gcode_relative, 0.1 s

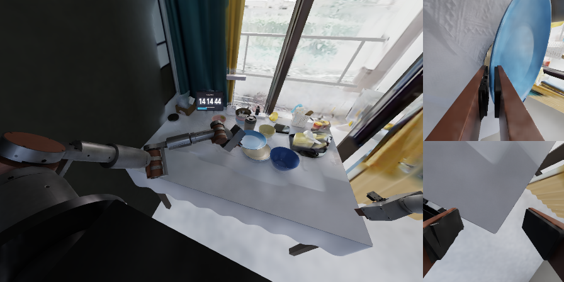R 584 -453 167, 30 0 -95, 60 -77 19, 72. L 774 119 121, 50 -36 -79, 66 -43 61, 6. Base. Head 23 45. Camera 144 29 766, 65 29 -71, 39 -92 -1

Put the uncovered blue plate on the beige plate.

T2 G91 G1 X4.1 Y-5.8 Z-9.8 A0.6 B0.1 C-1.0 S0.0
